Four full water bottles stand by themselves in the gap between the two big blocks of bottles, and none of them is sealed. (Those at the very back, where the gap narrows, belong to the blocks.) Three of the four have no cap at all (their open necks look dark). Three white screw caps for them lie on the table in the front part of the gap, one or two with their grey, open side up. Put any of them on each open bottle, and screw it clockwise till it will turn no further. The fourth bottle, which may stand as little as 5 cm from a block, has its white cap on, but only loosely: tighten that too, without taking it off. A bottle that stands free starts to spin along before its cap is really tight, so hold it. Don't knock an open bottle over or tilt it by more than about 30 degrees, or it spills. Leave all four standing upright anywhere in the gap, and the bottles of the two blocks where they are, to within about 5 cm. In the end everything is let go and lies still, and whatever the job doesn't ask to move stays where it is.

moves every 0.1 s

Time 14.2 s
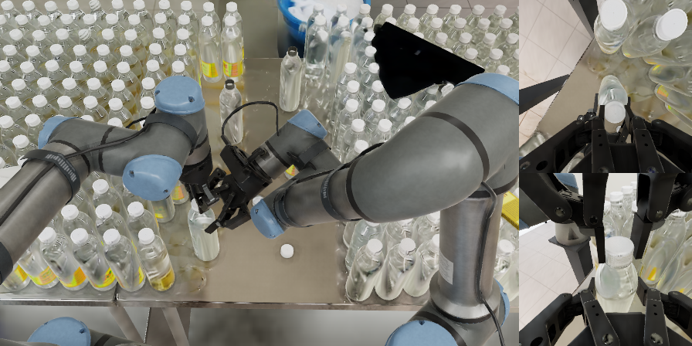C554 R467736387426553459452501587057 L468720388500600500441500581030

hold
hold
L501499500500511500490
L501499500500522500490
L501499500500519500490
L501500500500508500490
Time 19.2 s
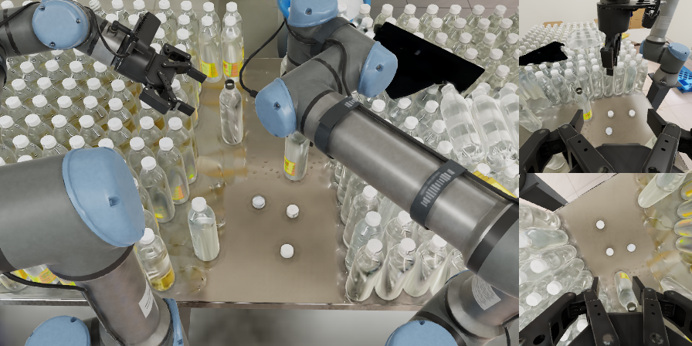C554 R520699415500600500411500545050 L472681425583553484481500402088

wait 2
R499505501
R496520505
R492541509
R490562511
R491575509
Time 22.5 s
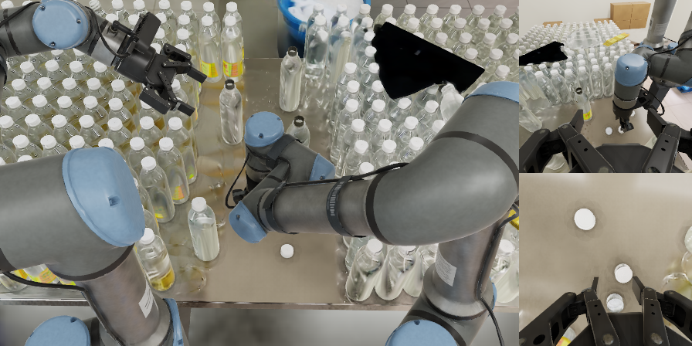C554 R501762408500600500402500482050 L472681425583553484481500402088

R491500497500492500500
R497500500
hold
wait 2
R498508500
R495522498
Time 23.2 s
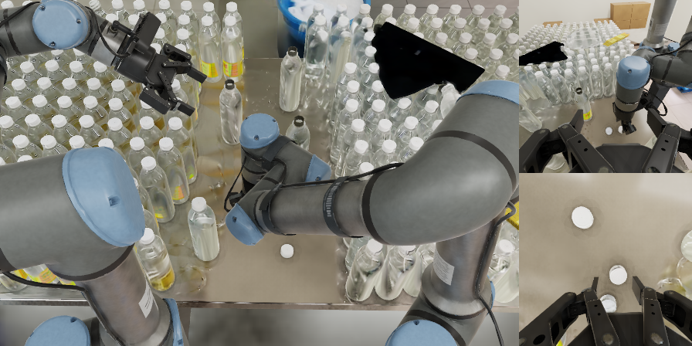C554 R499764408500600500403500477050 L472681425583553484481500402088

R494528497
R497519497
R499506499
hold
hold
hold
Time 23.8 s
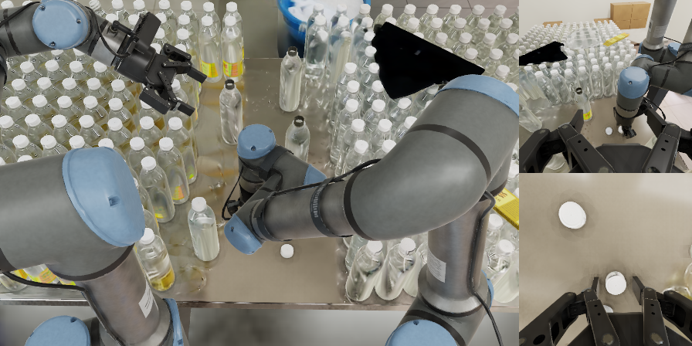C554 R497770407500600500403500477050 L472681425583553484481500402088

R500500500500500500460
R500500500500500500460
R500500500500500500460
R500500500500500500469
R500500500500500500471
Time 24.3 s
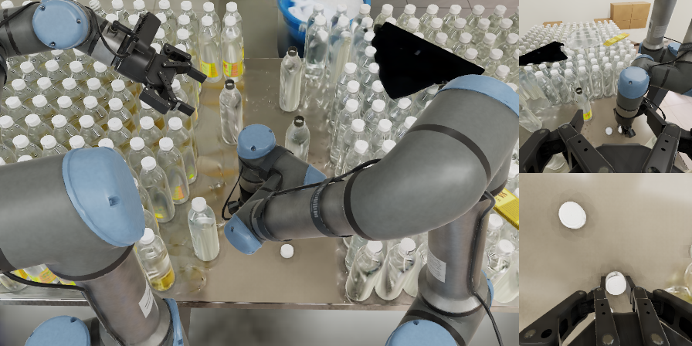C554 R497770407500600500403500477030 L472681425583553484481500402088

R500500500500500500471
R500500500500500500471
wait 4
R503477504
R506455509
R511439518500505500490
R515442523500509500490
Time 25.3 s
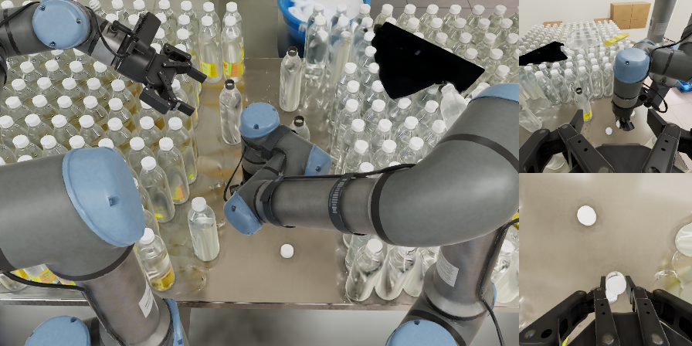C554 R500755411501600500402501480030 L472681425583553484481500402088

R518445528500515501490
R519446530501517501490
R521448532500520500490
R522449533500520500490
R523451535500520500490
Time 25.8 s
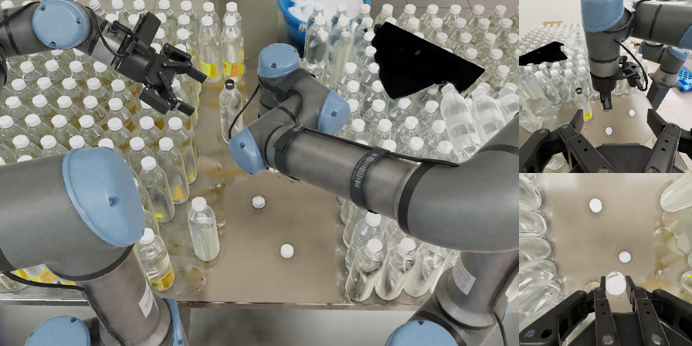C554 R508733423501600499400501506030 L472681425583553484481500402088

R523452535501519500490
R524452536501519500490
R525454536500519500490
R525455537500520500490
R525455537500520500490
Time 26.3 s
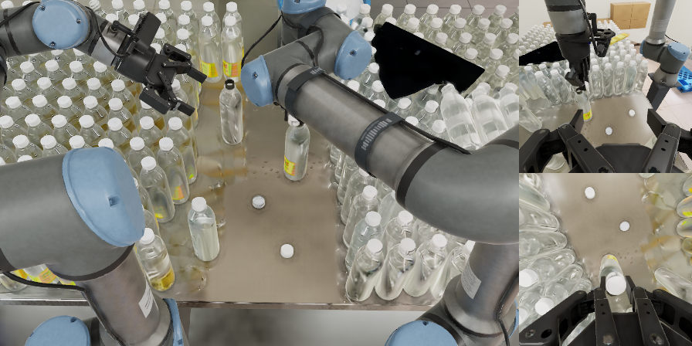C554 R519711439500600500407500536030 L472681425583553484481500402088

R516472523500513500490
R508489510500505500490
hold
hold
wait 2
R499513501
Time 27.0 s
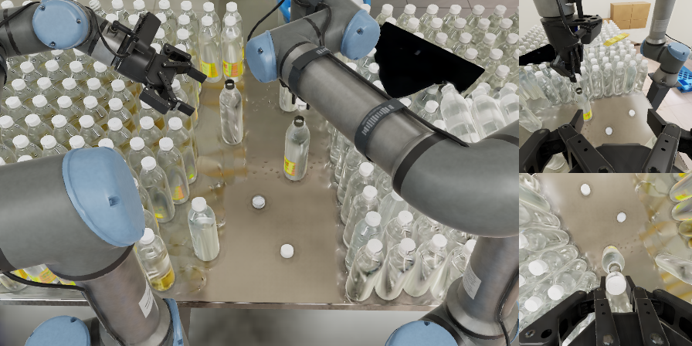C554 R523705445500600500411500546030 L472681425583553484481500402088

R498538502
R497548502
R498532500
R499509500
hold
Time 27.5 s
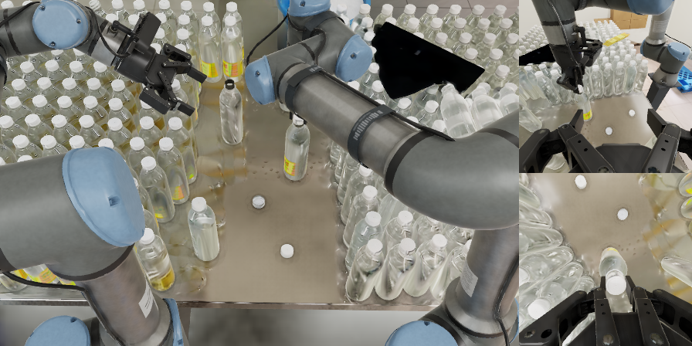C554 R522718446500600500411500546030 L472681425583553484481500402088

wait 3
R500500500
R500501500
R500502500
R500503500500516500490
R500503500500532500490
R500503500500543500490
R500503499500543500490
R500504499500543500490
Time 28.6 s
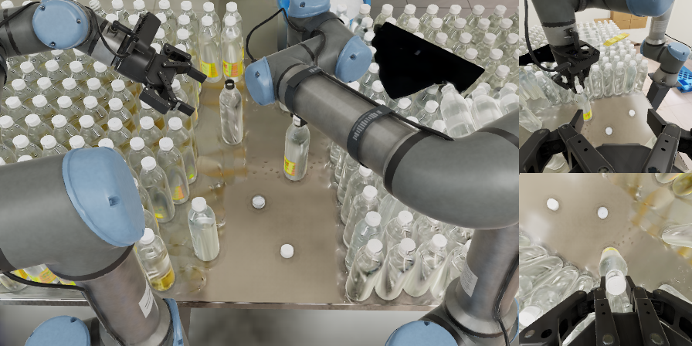C554 R523718446500600500446500584030 L472681425583553484481500402088

R500503499500543500490
R499503500500543500490
R500503499500543500490
R500503499500543500490
R500502499499543500490
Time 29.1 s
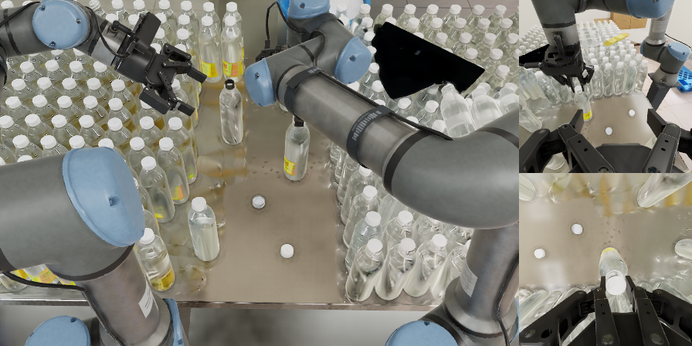C554 R522719446500600501506499600030 L472681425583553484481500402088

R500502499499543500490
R500502499499543500490
R501502499500543500490
R501502500500544500490
R500503500500544500490
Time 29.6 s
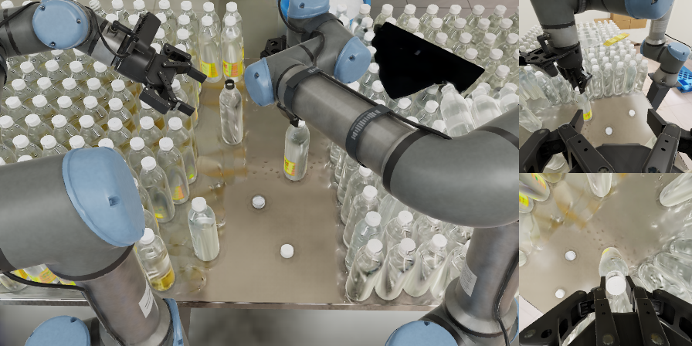C554 R522719446500600500573500568030 L472681425583553484481500402088

R500503500500544500490
R500503500500543500490
R501503500500543500490
R501503500500543500490
R501503500500543500490
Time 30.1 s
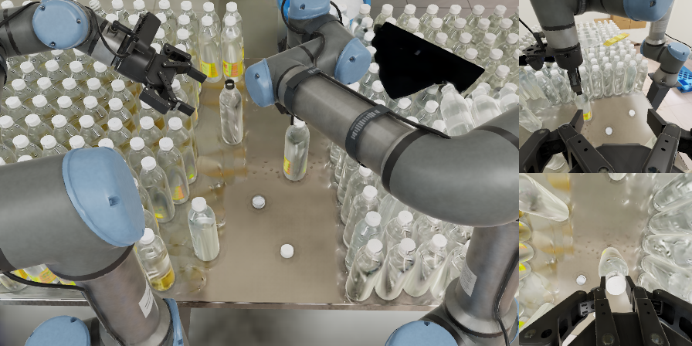C554 R522720446500600500600500505030 L472681425583553484481500402088

R500503500500543500490
R501503500500543500490
R501503500500544500490
R501503499500543500490
R501503499499543500490
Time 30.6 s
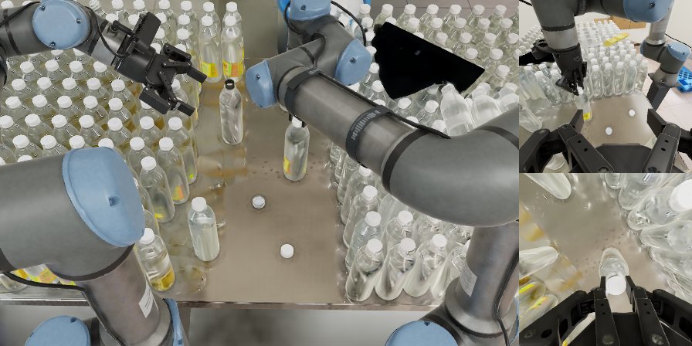C554 R522720446500600501580501440030 L472681425583553484481500402088

R501503498499543500490
R501503498499544500490
R501503498499543500490
R501503499499527499490
R501502499499511499490
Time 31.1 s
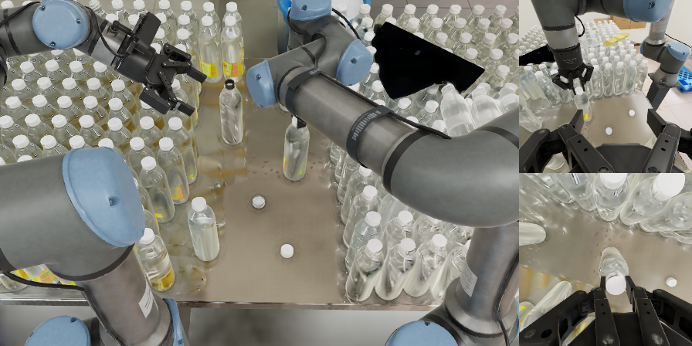C554 R522720446500600500533500406030 L472681425583553484481500402088

R501502499
R501502499
R500500500
hold
hold
hold
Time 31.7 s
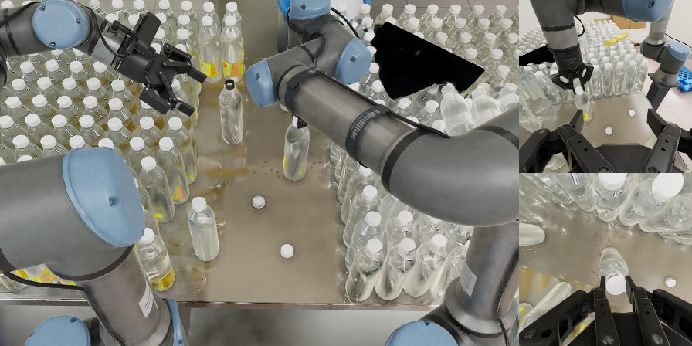C554 R522720446500600500533499406030 L472681425583553484481500402088

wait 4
L502503503
L507511510
L515524521
L524536529500499501500
L532546534
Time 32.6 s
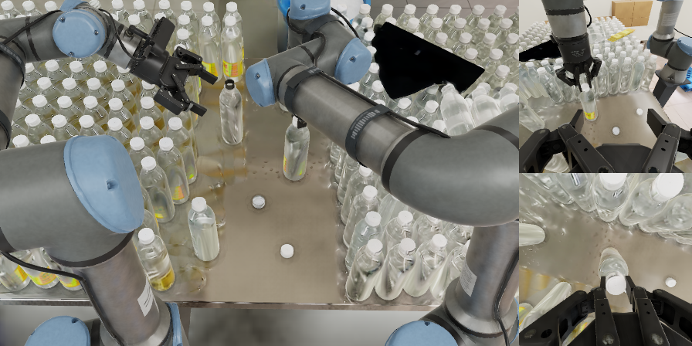C554 R522720446500600500533499406030 L477688432583553484481500402088

L540551535
L546555533
L551556527
L553555520
L551550513
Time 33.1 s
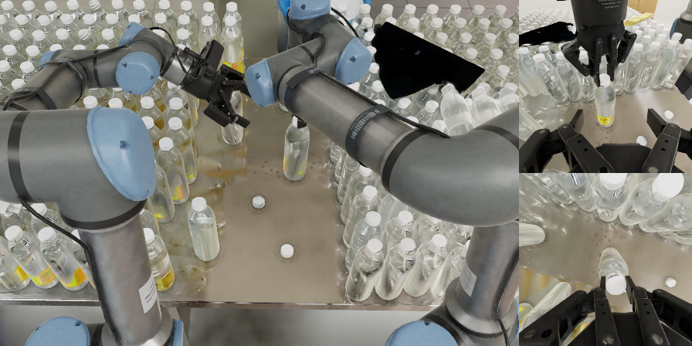C554 R522720446500600500533499406030 L501715446583554485482500402088

L545543507
L535533503499501499500
L522520500
L510509500
L502501500
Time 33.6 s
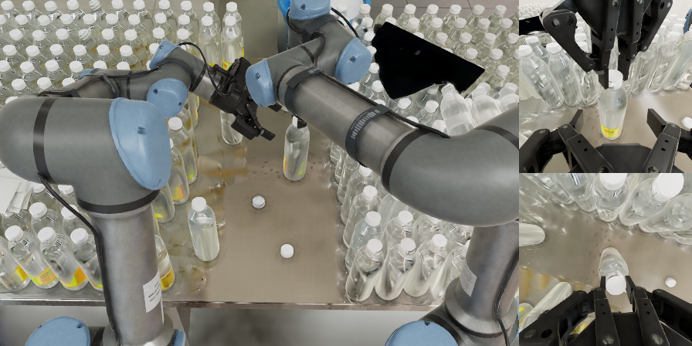C554 R522720446500600500533499406030 L513726448583553484481500402088

hold
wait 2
L507507499
L523520497
L537532494
L534529493
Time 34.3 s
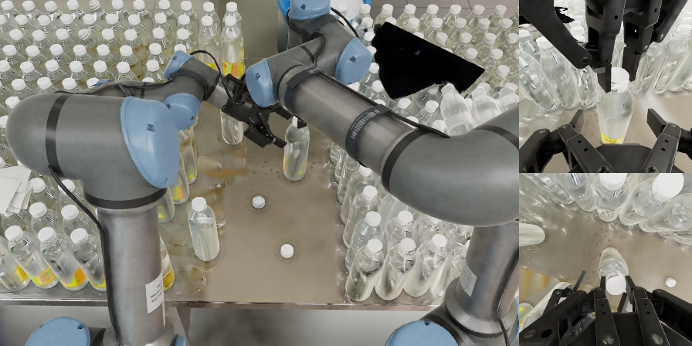C554 R522720446500600500533499406030 L520732447583553484481500402088

L518516495
L505505498
hold
hold
hold
L500500500500500500460
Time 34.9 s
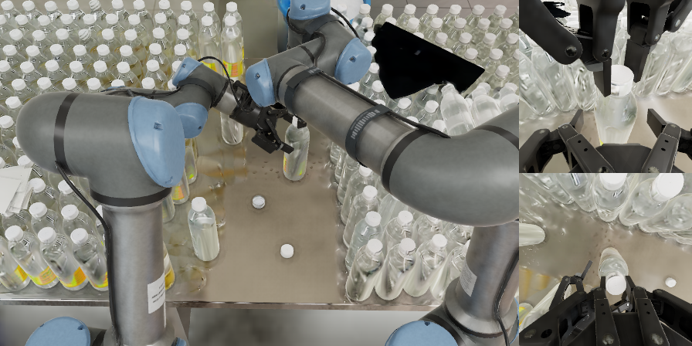C554 R522720446500600500533499406030 L524736446583553484481500402087

L500500500500500500460
L500500500500500500460
L500500500500500500460
L500500500500500500460
L500500500500500500460
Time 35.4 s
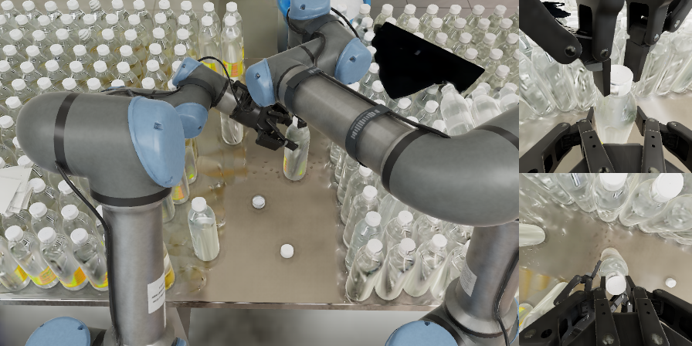C554 R522720446500600500533500406030 L524736446583553484481500402057

L500500500500500500460
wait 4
R499500500500511501490
R499500500500522501490
R500500500500530500490
R500500499500529500490
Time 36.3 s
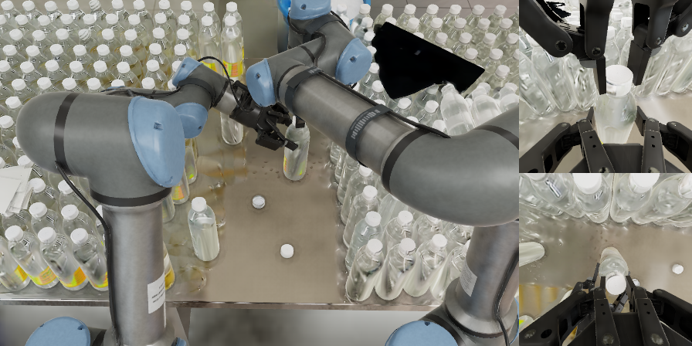C554 R522720446500600500507500400030 L524736446583553484481500402057

R500500500500500500490
R500500500500500500490
hold
R500499500500508500490
R500498500
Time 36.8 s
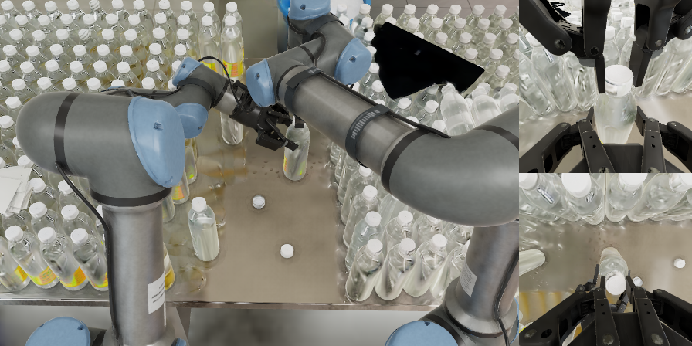C554 R522720446500600499503499400030 L524736446583553484481500402057

R500498500
R500498500500511500490
R500498500500522500490
R500498501500519500490
R500498501500508500490
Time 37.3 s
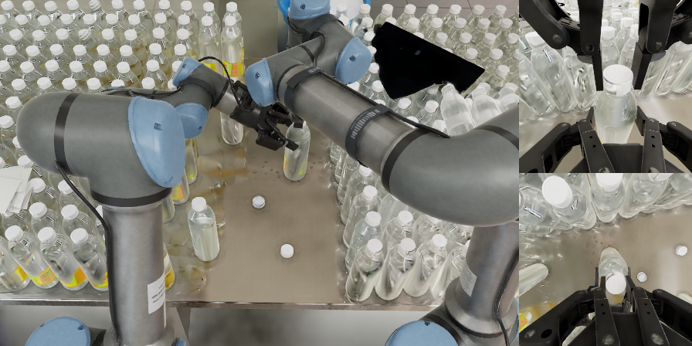C554 R522720446501600499484499401030 L524736445583553483481500402057

hold
hold
hold
R500499501501500500521 L499500500500500500532
R500498500501500500521 L499500500500500500532
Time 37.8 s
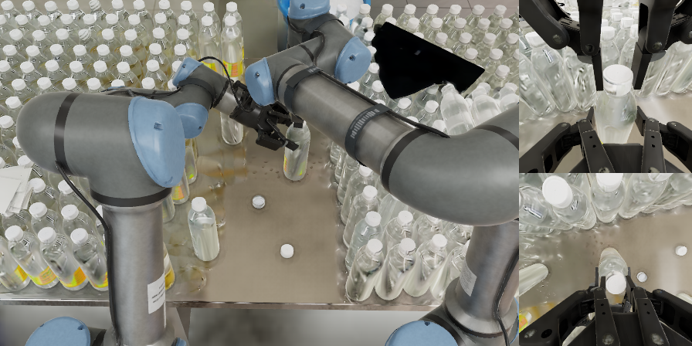C554 R522720446501600499484499401034 L524736445583553483481499402061

R500498500501500500521 L499500501500500500532
R500498499500500500513 L499499500500500500523
R501487500 L481487503500500500511
R501475500 L463474505
R504467504503495501500 L460466501501498503500
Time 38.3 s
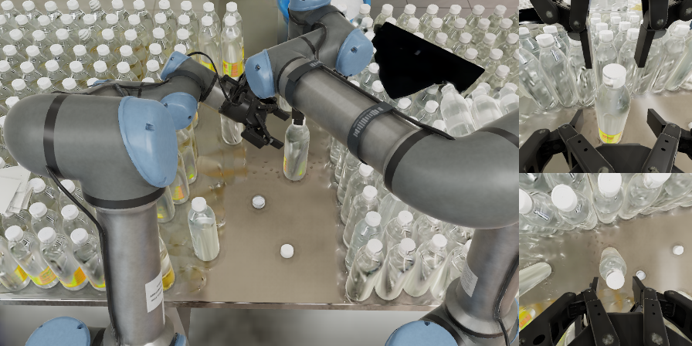C554 R522714446501600500484500401051 L516731446583553483481499402088

R508470506506491501500 L470468494500497506500
R513474509509485501537 L483474486499494512462
R514477510510483501537 L488478484498492515462
R516481511511482501536 L495481480498491517465
R517482512511482501522 L497482480498491517480
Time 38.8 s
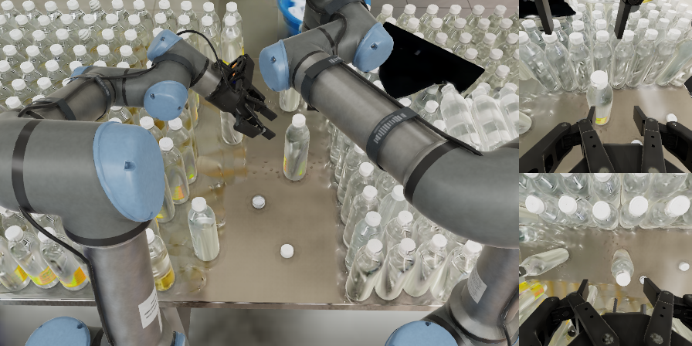C554 R528703451497599514508514401083 L509720440572569490492494400053

R518483513511482501509 L500483479498491517495
R518483513511482501500 L500484479499491517500
R518484512511482501500 L501484478499491516500
R518484512511482501500 L501484478499491516500
R518485512510482501500 L502484478498491516500
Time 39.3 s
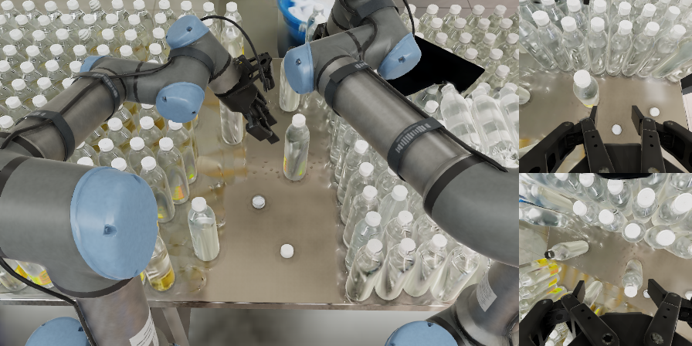C554 R536695456489595529535531411088 L508713430552586497508492401051

R519484513511482501500 L503484478498491517500
R519485513511482501500 L503484478498491517500
R519485513511482501500 L503484478499491516500
R518486513510482501500 L503484478499491516500
R518485512511482501500 L504484478498491516500
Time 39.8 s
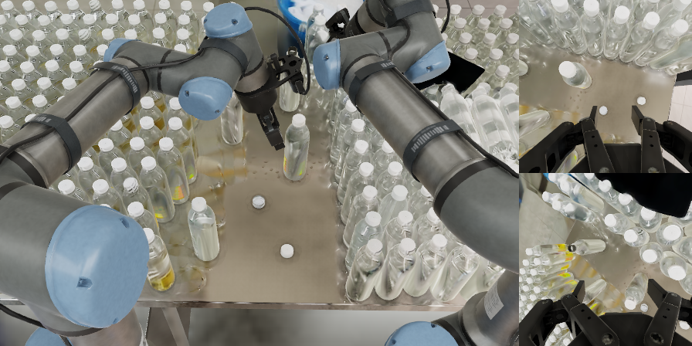C554 R543689462479590539556544429088 L509707421530595501523493403051

R519486513511482501500 L504484478498491516500
R519487513511482501500 L504485478498491516500
R519486513510482501500 L504486478499491517500
R518485513511482501500 L504486478498491517500
R512491509515470490500 L502491486499494510500
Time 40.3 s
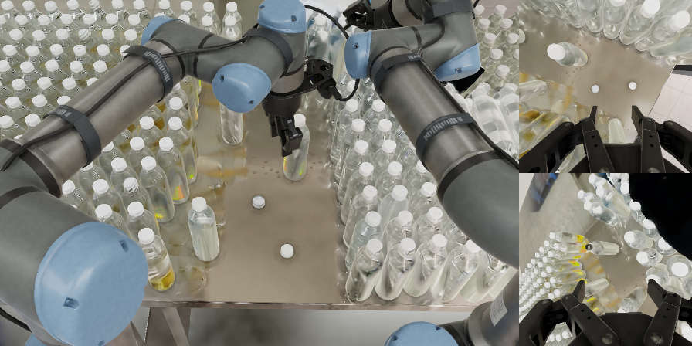C554 R552682468464581546574555461088 L511700410501600500538499408051

R505497504520457478500 L501497494499497504500
R500500501524448470500
R499501500524448470500
R500500501524448471500
R500500500524448470500
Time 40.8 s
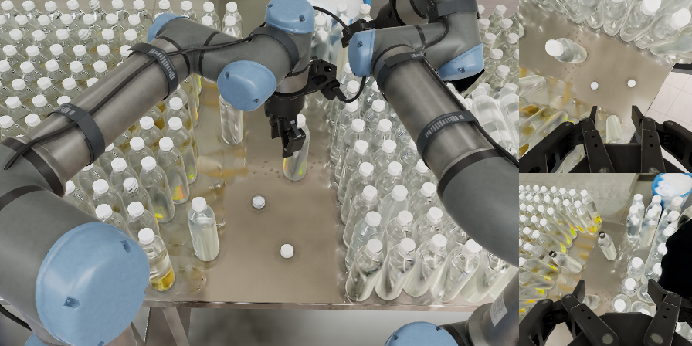C554 R553681468463581546588515545088 L511700409500600499539500408051

R500500500515467481500
R500501500506487492500
hold
hold
hold
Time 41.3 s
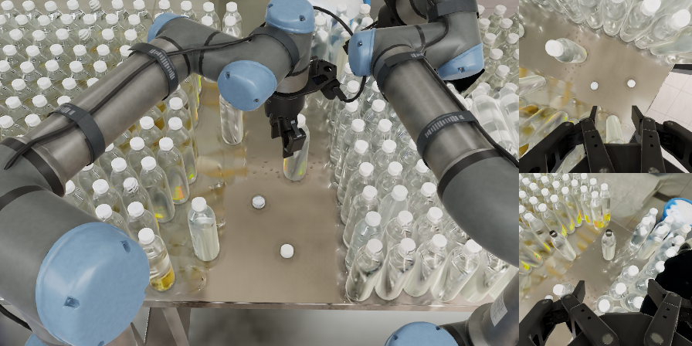C554 R553681468463581546578500563088 L511699409500600499540500408051

L502507500
L507528498
L513557493
L516583484
L515598474
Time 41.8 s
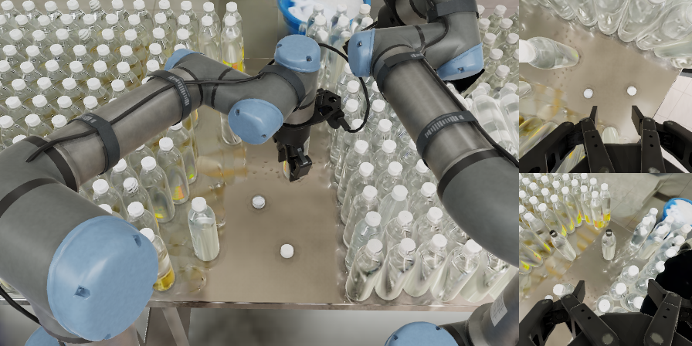C554 R553681468463581546578500563088 L516721406500600500540500408051

L510602465
L504597458
L498584456
L495565461
L494540473
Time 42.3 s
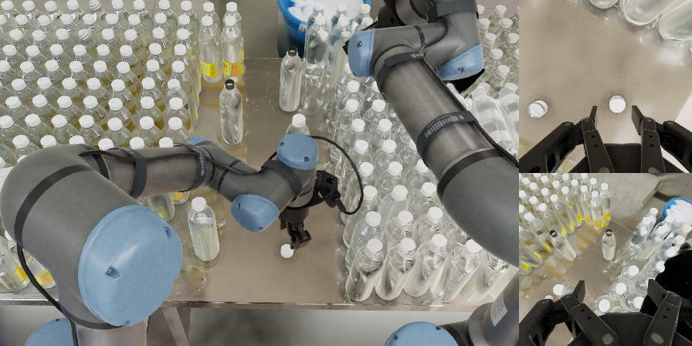C554 R553681468463581546578500563088 L517760388500600499540500408051

L497517488
L499504497
hold
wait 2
L500508500
L500523501
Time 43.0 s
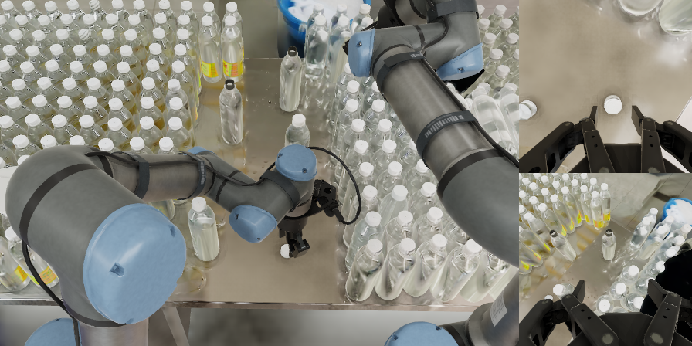C554 R553681468463581546578500563088 L516764387500600500540500408051

L499529501
L499519500
L499505500
hold
hold
hold
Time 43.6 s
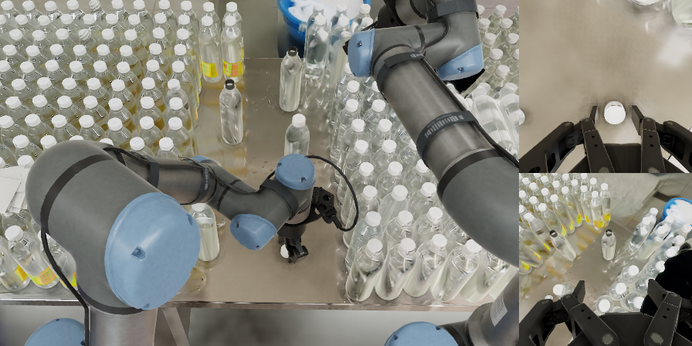C554 R553681468463581546578500563088 L516770387500600499540500408051

L499500500500501500460
L499500500500501500460
L500500500500501500460
L500500500501500500467
L500500500501500500471
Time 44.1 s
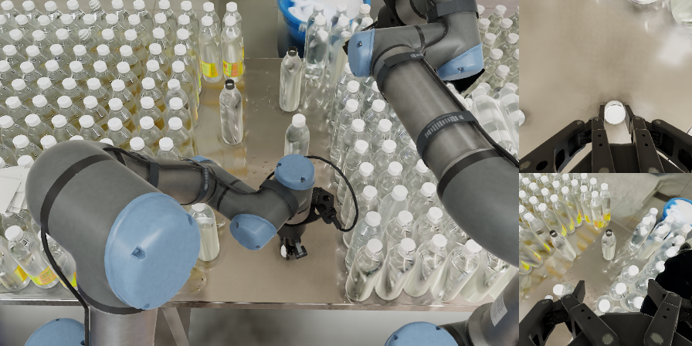C554 R553681468463581546578500563088 L516770387500600499539500408030

L500500500500500500471
L500500500500500500471
hold
hold
hold
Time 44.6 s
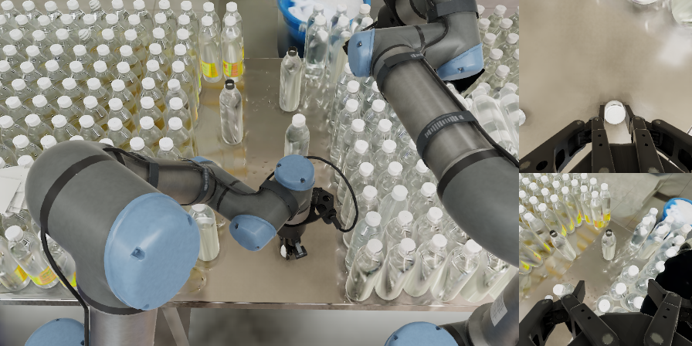C554 R553681468463581546578500563088 L516770387500600500539500408030

hold
L498480506
L495459512
L491446524
L489450529
L487455536
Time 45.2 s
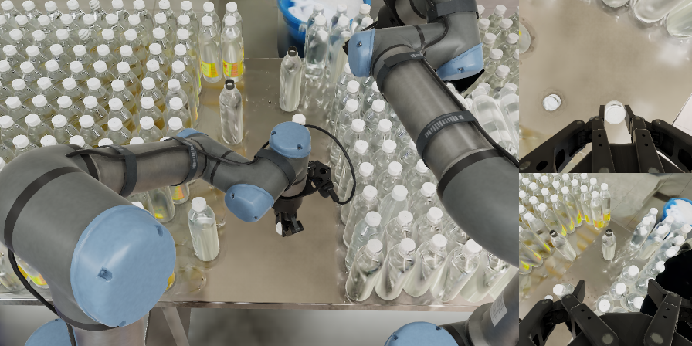C554 R553681468463581546578500563088 L513752395500600500539500408030

L486456537
L485459540
L484460540
L484462542
L483462542
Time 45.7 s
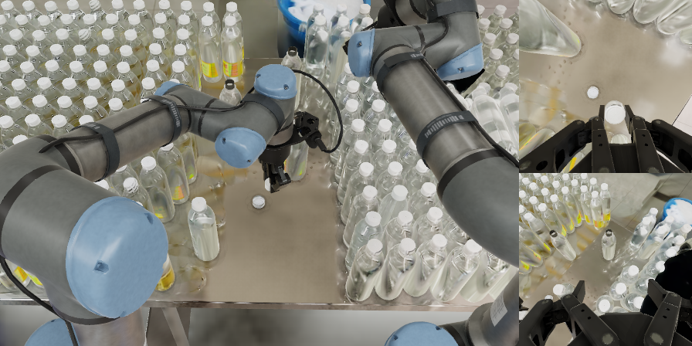C554 R553681468463581546578500563088 L506734413500600500539500408030

L484463543
L483465543
L483466544
L482466545
L483467545
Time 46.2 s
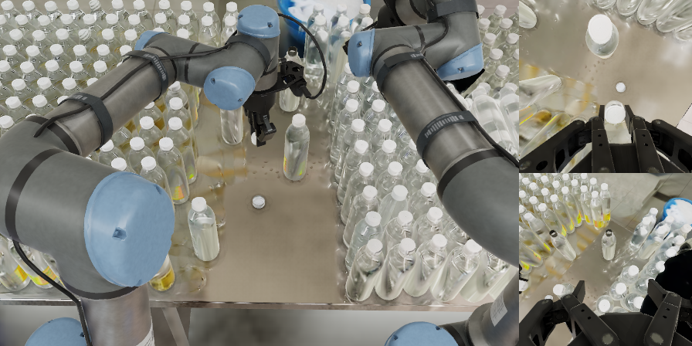C554 R553681468463581546578500563088 L499719431500600500539500408030

L483467545
L482468545
L482469545
L488481529
L495493513
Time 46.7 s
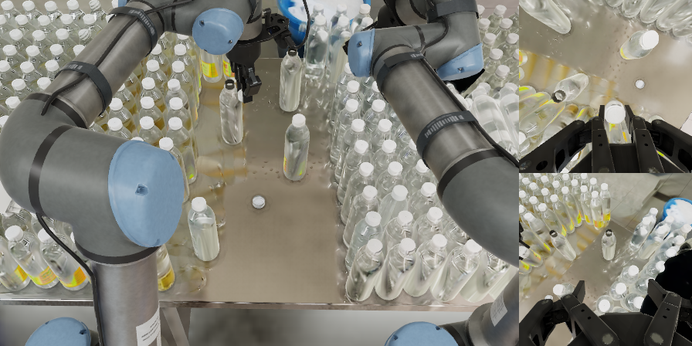C554 R553681468463581546578500563088 L491704450500600500539500408030

hold
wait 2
L495504517
L482513552
L468523581
L468524574
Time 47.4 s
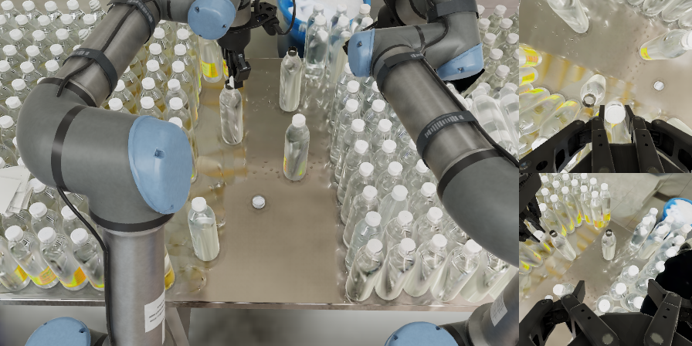C554 R553681468463581546578500563088 L484709470500600500539500408030

L482515538
L495505510
hold
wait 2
L500506501
L500518503
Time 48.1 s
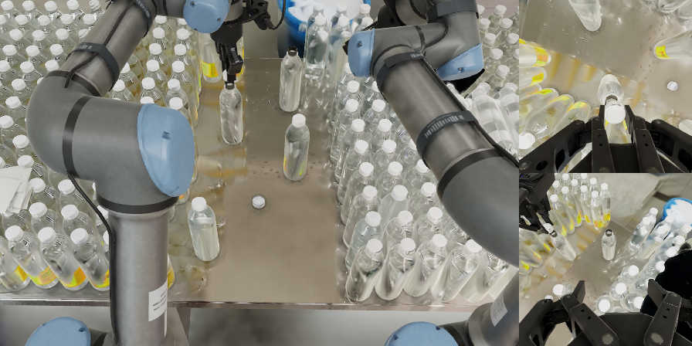C554 R553681468463581546578500563088 L481712476500600500539500408030

L500523503
L500516502
L500505500
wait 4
L500501500
L500502500
L500502500
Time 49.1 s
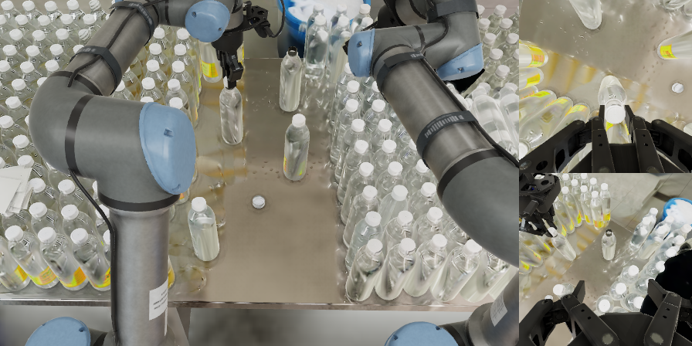C554 R553681468463581546578500563088 L481718476500600500539500408030

L500503500500516500490
L500502500500532500490
L500502500500543500490
L500502499499543500490
L500501499499543500490
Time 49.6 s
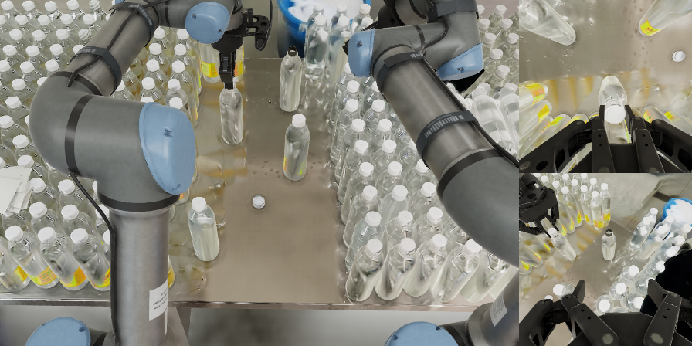C554 R553681468463581546578500563088 L481718477500600500494500400030

L500501499499543500490
L500501500500543500490
L500501500500543500490
L500501500500543500490
L500501499500543500490
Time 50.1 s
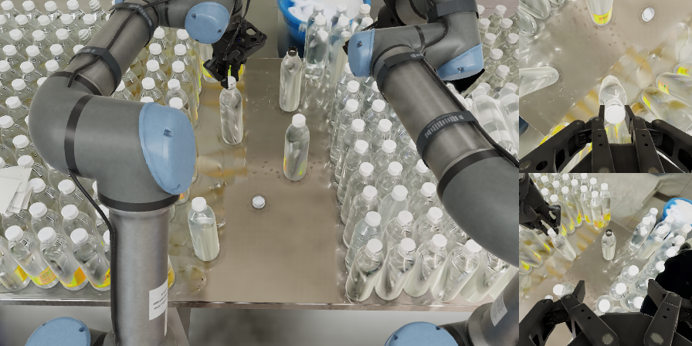C554 R553681468463581546578500563088 L481719477500600500427500432030

L500501499500543500490
L500501500500543500490
L500500500500543500490
L500500500500543500490
L500501500500543500490
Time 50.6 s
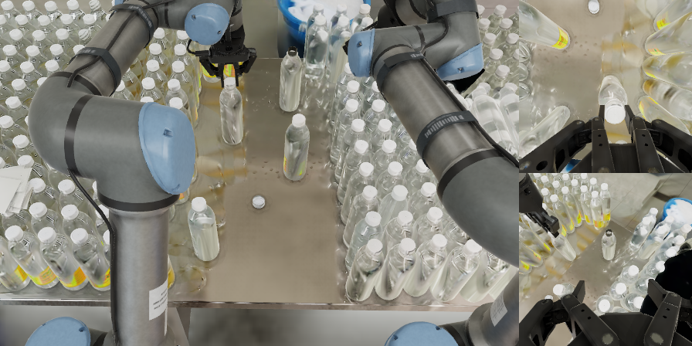C554 R553681468463581546578500563088 L481719477500600500400500495030

L500501500500543500490
L500501500500543500490
L500501500500543500490
L500502500500543500490
L499502500500543500490
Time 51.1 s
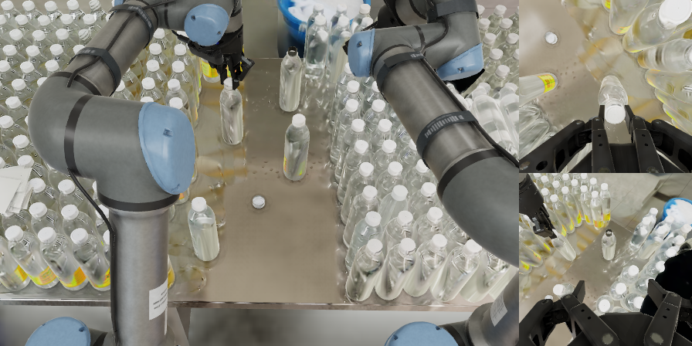C554 R553681468463581546578500563088 L481720477500600500420500560030

L499503500500544500490
L499502500500544500490
L500502499500543500490
L500502499500543501490
L500502499500543501490
